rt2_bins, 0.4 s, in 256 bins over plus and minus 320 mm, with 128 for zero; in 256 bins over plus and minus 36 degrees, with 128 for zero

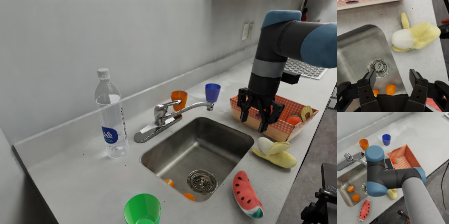R 399 -75 127, 1 4 -100, -94 33 1, 59. Camera 250 454 457, 59 -62 -51, -73 -68 -1

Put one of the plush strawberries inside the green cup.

0 129 123 128 127 128 127 79
